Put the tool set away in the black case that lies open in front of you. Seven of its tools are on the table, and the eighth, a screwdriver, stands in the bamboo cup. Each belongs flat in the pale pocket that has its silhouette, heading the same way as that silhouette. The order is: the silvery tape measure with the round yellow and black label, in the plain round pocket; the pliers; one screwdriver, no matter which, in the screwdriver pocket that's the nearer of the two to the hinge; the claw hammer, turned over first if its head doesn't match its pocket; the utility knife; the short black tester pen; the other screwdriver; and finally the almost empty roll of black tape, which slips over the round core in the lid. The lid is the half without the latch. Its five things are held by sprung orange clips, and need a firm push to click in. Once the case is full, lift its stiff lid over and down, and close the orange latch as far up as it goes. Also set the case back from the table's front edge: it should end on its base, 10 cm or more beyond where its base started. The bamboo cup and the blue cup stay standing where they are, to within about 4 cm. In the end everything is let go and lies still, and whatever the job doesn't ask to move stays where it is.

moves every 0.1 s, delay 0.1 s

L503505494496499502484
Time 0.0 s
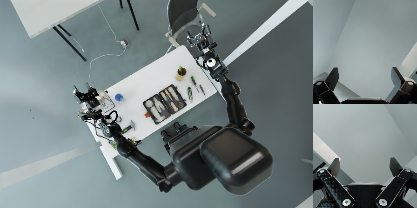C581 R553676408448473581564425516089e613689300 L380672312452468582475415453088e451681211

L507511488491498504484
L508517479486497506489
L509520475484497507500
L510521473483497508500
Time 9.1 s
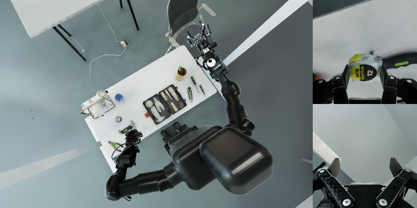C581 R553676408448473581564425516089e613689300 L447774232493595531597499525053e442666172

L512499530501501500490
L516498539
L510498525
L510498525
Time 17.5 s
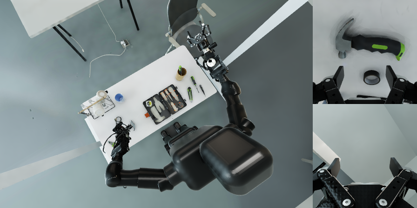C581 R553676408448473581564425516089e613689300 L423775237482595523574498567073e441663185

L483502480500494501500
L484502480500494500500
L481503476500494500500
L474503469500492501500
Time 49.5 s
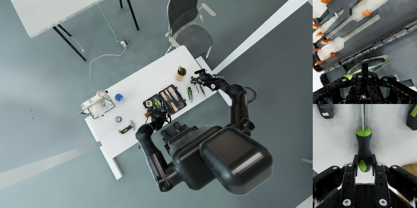C581 R586790357486591539405500467026e623689297 L509787290505591540498460592000e475680236

hold
L498499500
L498500500
L498502501
L498504501
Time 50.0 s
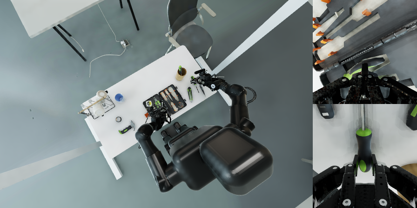C581 R586790357486591539405500467026e623689297 L508787290505591540497460592000e475680236

L499505500
L499503498
L499501497e495504496
L498502498e496505496
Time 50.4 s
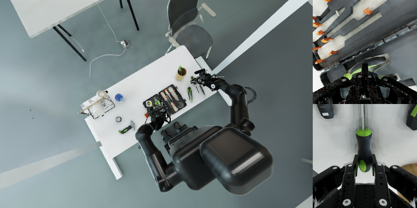C581 R586790357486591539405500467026e623689297 L508787290505591541498459591000e475680236

L498502497
L499503498
L499503499
L499502498
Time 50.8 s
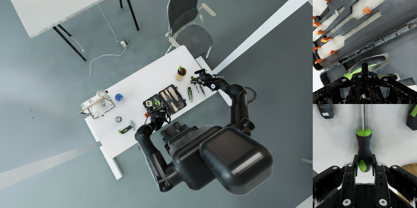C581 R586790357486591539405500467026e623689297 L508787290505591540497460591000e474681235

L499499497
L499497496
L499497498
L499500501
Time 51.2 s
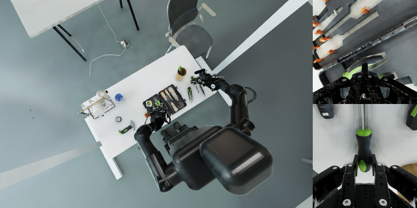C581 R586790357486591539405500467026e623689297 L507786289505592540497460592000e473680235

L500503501
L501504501
L500500500
L500500500
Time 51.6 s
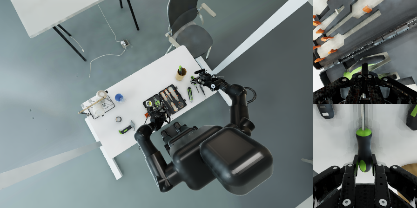C581 R586790357486591539405500467026e623689297 L507787290505591540497460592000e474681235

hold
hold
hold
hold
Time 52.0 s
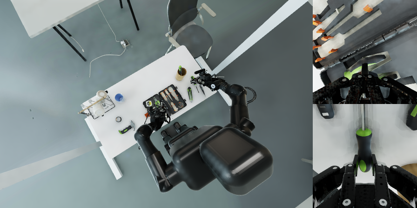C581 R586790357486591539405500467026e623689297 L507787290505591540497460592000e473680235

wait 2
L500498499500498499500
L499496500
L496496500500492497500
L494497501500486494500
L493500499499484493500
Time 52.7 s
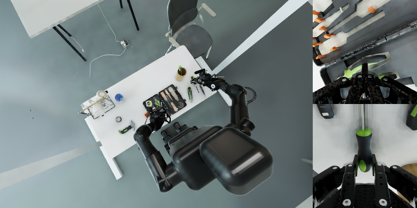C581 R586790357486591539405500467026e623689297 L507785290505591541485460591000e472681233

L492501498499483493500
L492500499500483493500
L491501498499484493500
L492502498499484493500
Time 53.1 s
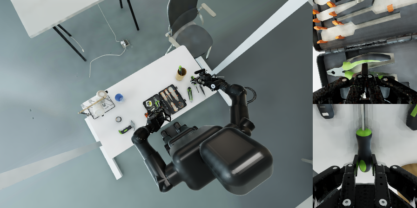C581 R586790357486591539405500467026e623689297 L504785290505591540460465585000e469685230

L491501499499484493500
L494504498499490496500e499499500
L495507499500496499500e503496505
L499504503
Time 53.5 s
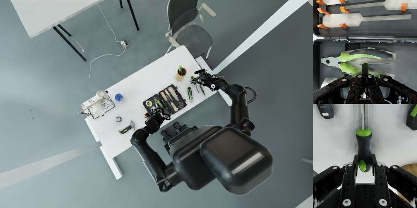C581 R586790357486591539405500467026e623689297 L502787289505591540446469578000e467686228

L499503503
L500503501
L500504499
L500504499
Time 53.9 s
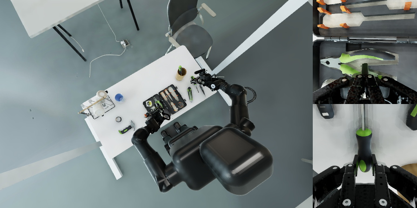C581 R586790357486591539405500467026e623689297 L502788290505591541446468578000e468686229

L500500500
hold
L500499500
hold
L500499499
L500499498
L499499498
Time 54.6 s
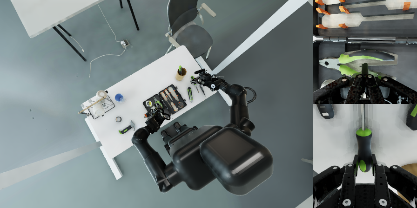C581 R586790357486591539405500467026e623689297 L503788289505591541446468578000e468687229

L497499498
L497499498
L497500498e500493503
L497500499e501492504
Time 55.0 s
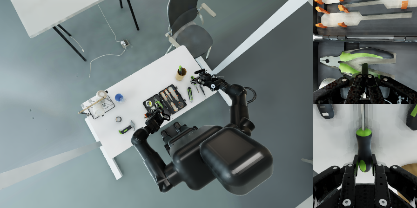C581 R586790357486591539405500467026e623689297 L502788288505591540446469578000e468686229

L497498501
L498499500
L498499499
L497500499
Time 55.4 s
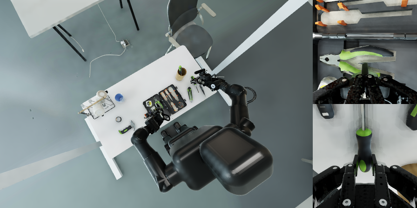C581 R586790357486591539405500467026e623689297 L501788288505591540446468578000e468685229

L497500500
L498500500
L498499500
L498499500
hold
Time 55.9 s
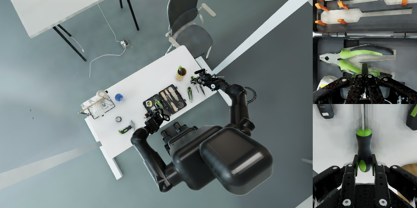C581 R586790357486591539405500467026e624689297 L501788288505591540446468578000e467684229

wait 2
R500490500 L499495500
R500480500 L500491500
R494471497 L497488500
R490468492500499501490 L495486498
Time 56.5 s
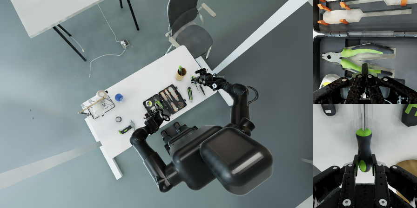C581 R585784355487591539405500468026e626686297 L501785288505591540446468578000e466682229

R481475484500497502490 L487486493498499500540
R479481481500497501490 L483487490497499500540e491477500
R477487480499497501490 L482489490497499501540e493476501
R475489483500497501490 L477489489497500502536
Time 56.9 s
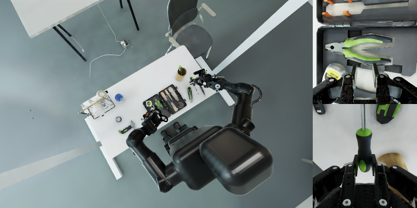C581 R577776348484591537407498464026e629682298 L495781283504593537446471579042e462675228

R473492481500497502490 L473491484496500501524
R469494479499496502490e489495506 L468493481495499502511
R481496487e490492507 L480495489497499501500
R478496491500498501490 L480496489497499501500e497483499
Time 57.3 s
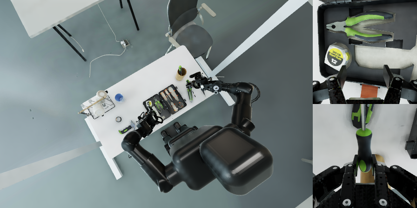C581 R568774341481591536408496460026e626681299 L485778277502595532446474580065e458668225

R473498488500498501490 L476496483496499501500e496480497
R465500481499496502490 L469493483496499502500
R477499487500498502490e484495506 L480494490
R477499488500498501490e481492507 L479495488497499501500
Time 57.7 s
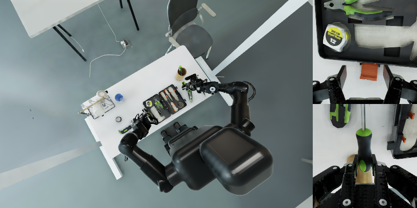C581 R558774335479591535409495459026e620681301 L475776271500596526446478581065e456662223

R471498489500497501490 L476496482495500501500
R464498486500496502490 L469495480495499501500
R478499491 L480496489
R476498492500498501490 L478497489497499501500e498491497
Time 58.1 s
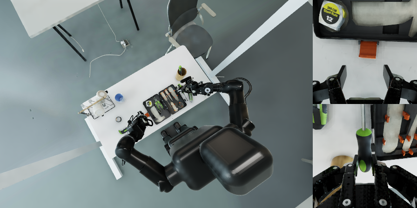C581 R548774331477591534411494455026e611679304 L465775264499598521446482582065e453659220

R471500491500498501490e472495503 L474499483495499501500e498491496
R463499488500496502490 L468498482495499502500
R475498492500497501490 L480498489
R476500492500498501490 L480499488497499501500
